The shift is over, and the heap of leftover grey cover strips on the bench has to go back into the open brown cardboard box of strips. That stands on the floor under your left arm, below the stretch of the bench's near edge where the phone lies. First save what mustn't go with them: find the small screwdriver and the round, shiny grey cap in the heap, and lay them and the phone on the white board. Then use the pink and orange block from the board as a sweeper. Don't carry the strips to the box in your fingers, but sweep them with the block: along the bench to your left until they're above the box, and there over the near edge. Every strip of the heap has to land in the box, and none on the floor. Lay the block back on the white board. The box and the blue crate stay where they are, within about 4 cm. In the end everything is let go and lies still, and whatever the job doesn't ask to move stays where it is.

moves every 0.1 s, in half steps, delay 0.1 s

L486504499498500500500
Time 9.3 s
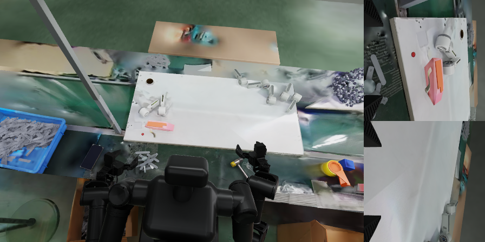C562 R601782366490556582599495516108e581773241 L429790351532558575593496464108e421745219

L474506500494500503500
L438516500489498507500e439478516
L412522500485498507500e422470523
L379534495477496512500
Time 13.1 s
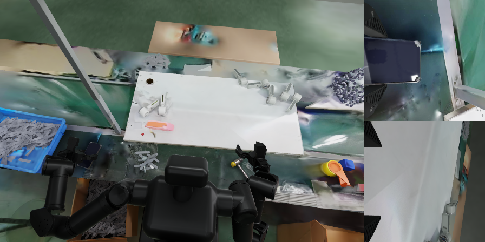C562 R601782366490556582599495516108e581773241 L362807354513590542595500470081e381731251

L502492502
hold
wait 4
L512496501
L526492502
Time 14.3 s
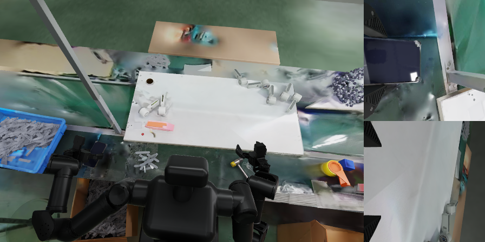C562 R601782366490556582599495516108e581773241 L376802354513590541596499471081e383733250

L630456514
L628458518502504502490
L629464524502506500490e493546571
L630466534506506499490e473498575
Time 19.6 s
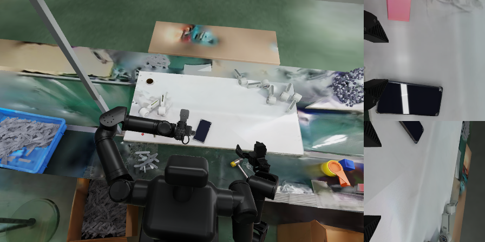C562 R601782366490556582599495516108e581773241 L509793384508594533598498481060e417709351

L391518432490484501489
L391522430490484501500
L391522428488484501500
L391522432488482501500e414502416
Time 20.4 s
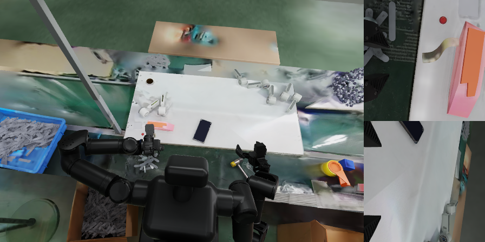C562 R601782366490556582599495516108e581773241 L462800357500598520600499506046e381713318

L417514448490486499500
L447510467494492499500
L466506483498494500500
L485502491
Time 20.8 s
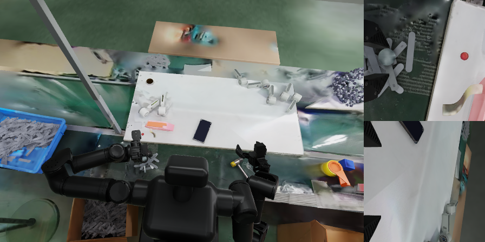C562 R601782366490556582599495516108e581773241 L448803349498599514599500514046e373716298

L496500496
hold
hold
L502502498500500496500
L500504498499502494500
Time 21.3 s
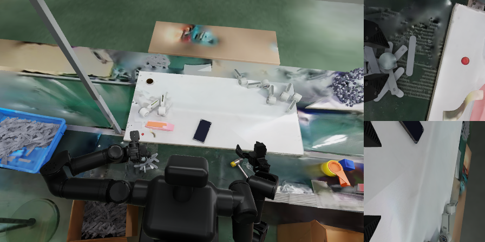C562 R601782366490556582599495516108e581773241 L446803348498599514599499515046e373717294

L496510500497502486500
L496514502498500480500
L492520505498500480500
L494528503498500482500
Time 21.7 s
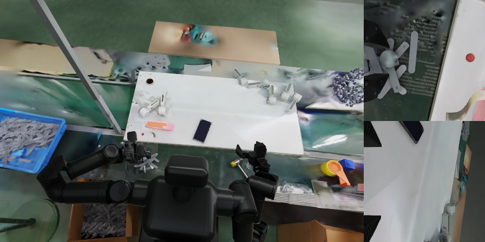C562 R601782366490556582599495516108e581773241 L447806347510599512598488513046e372718289

L494536505497498490500
L498540502
L502532504
L502526500
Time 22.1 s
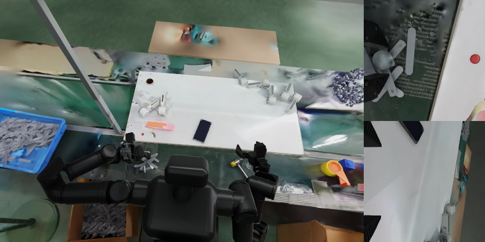C562 R601782366490556582599495516108e581773241 L446812348516598511598482513046e372718288

L502514500500500500474
L500504500500500500474
L498502498500500500478
L500502498500500500481
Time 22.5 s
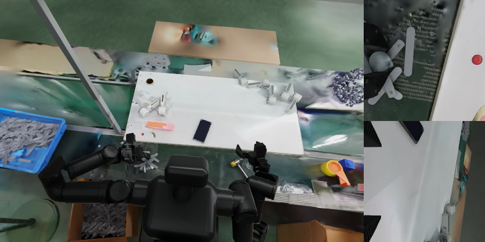C562 R601782366490556582599495516108e581773241 L446814348516598511598483513039e372718290

L500502498500500500482
L502502498500500500483
L502490498
L502480498
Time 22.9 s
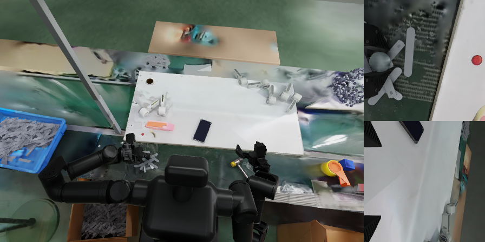C562 R601782366490556582599495516108e581773241 L446814348516598511598483514036e372718289

L504456500500502500486
L502436504502502500488
L503444508504500498488
L501462506502500500488
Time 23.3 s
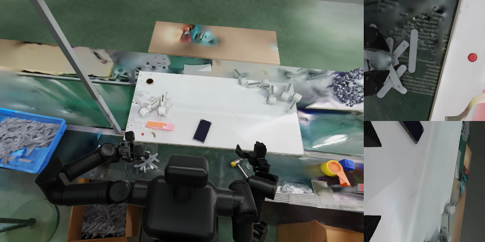C562 R601782366490556582599495516108e581773241 L446805347516598510598483513033e372718286

L500482504
L502494504
hold
hold
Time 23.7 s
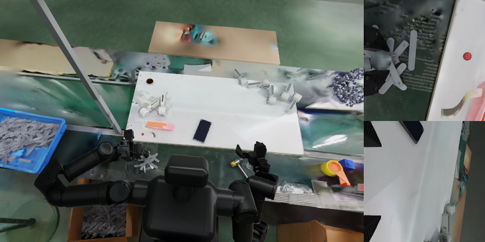C562 R601782366490556582599495516108e581773241 L446802348516598510598483513033e372718286

L513498507502506500490
L523498514502510502490
L547496530502522504490
L568496540503532506490
L591494554503544508490
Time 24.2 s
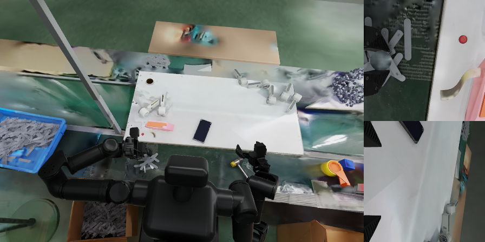C562 R601782366490556582599495516108e581773241 L454801351515598510599485501033e374715298

L602492563503550508490
L607490570505552510490
L607492570505552510490
L609492570505552508490
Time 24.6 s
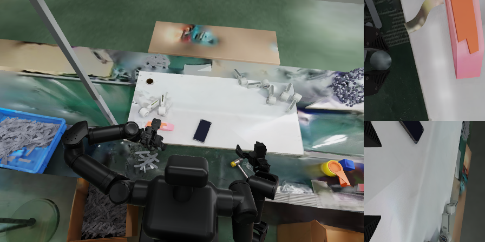C562 R601782366490556582599495516108e581773241 L475800363512599506593491465033e390707330

L607490572505550510490
L607494572505550510490
L609496572505550508490
L581522555505532506490
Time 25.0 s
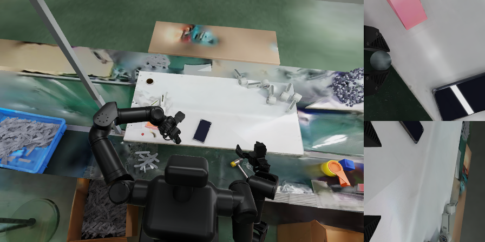C562 R601782366490556582599495516108e581773241 L495799374508600505576497435033e416701350

L556544539502514502490
L521552514
L506540503
L502524500500498500516
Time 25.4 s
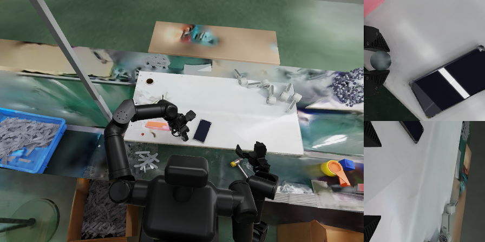C562 R601782366490556582599495516108e581773241 L507807382507600505565500424032e434705356

L502514498500500500516
L500506500500500500513
L500502500500500500506
hold
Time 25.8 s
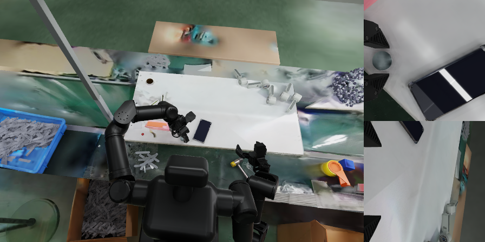C562 R601782366490556582599495516108e581773241 L507809382507600506565500424046e434707356

hold
hold
L502488500
L502476500
L490444497500496500500
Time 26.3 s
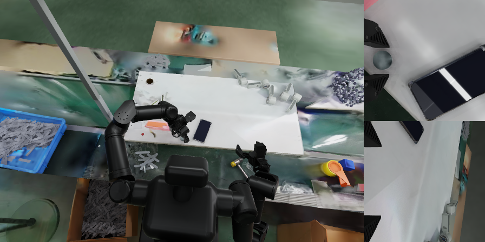C562 R601782366490556582599495516108e581773241 L507808382507600505565500424047e433705356

L481418490500492500500
L447424469502478500476
L420442441500464500476
L404484417496458502482
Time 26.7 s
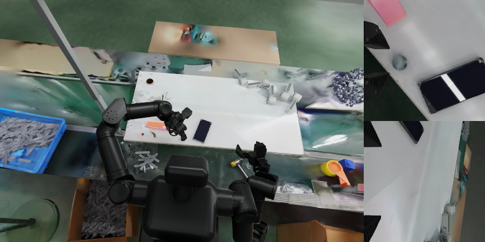C562 R601782366490556582599495516108e581773241 L500794377506600506575500433036e423699352

L407506406498458502493
L408524396496458500500
L412526396496458498500
L414528396496458500500
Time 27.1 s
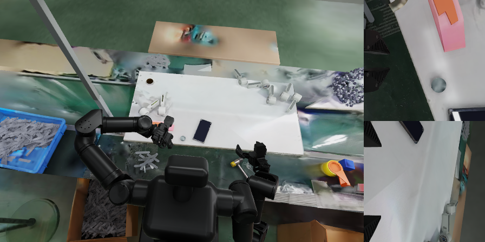C562 R601782366490556582599495516108e581773241 L480795361503600507592500461024e398702337

L414530394494458501500
L416530393494458499500
L416530397496458498500
L427526404496462500500
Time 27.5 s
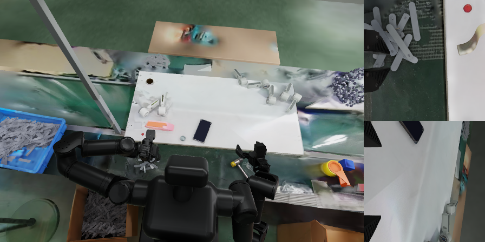C562 R601782366490556582599495516108e581773241 L461801342500600506600500492024e379712314

L438522413494466499500
L459514444496476498500
L474510462496484500500
L490504483
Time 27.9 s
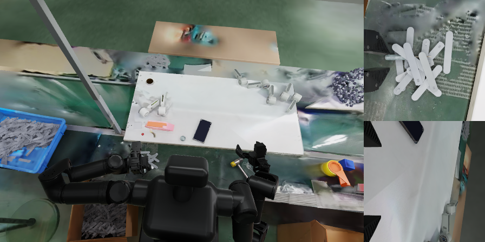C562 R601782366490556582599495516108e581773241 L449805328499600504599500513024e372719287

L497500492
hold
hold
hold
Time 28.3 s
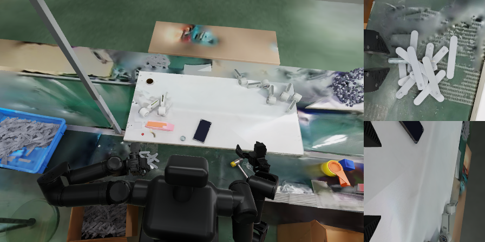C562 R601782366490556582599495516108e581773241 L449805326499600503599500515024e372720284

hold
L500512500500504500500
L498526498
L496542498
L496552496
L496544496
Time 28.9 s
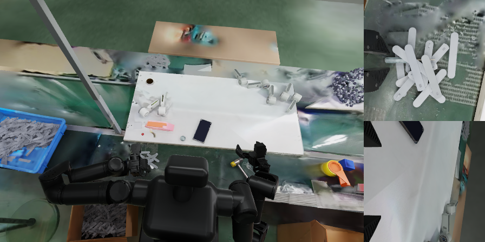C562 R601782366490556582599495516108e581773241 L449811327500600504599500513024e372720286

L496534496
L498518500500500500476
L498506498500500500476
L500502498500500500484
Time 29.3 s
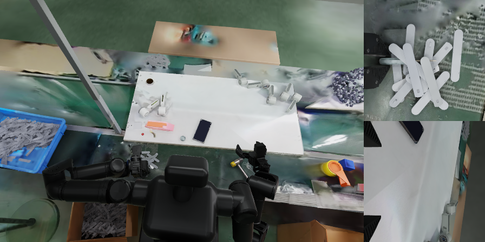C562 R601782366490556582599495516108e581773241 L448816327499600504599500513014e372720290

L500502500500500500490
L500502500500500500490
L500502500500500500490
L501500490
L502500480
L505500465
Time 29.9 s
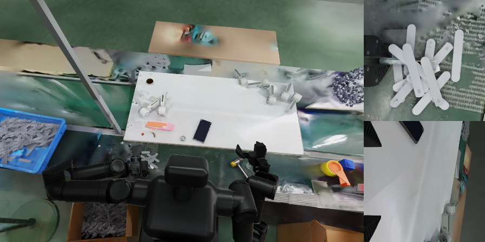C562 R601782366490556582599495516108e581773241 L448816326499600504599500513011e372720289

L506500461
L506498457
L506498457
L506492459
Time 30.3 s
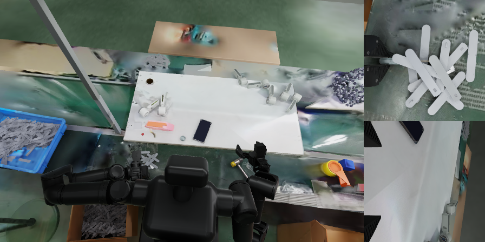C562 R601782366490556582599495516108e581773241 L449816319499600504599500513011e372720283

L506486461
L504462478
L503442490
L503448506
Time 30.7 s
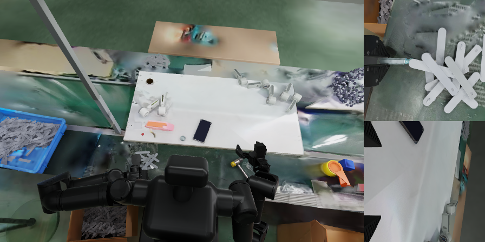C562 R601782366490556582599495516108e581773241 L450810312499600502599501513011e372720276

L503466508
L500484504
L500494504
hold
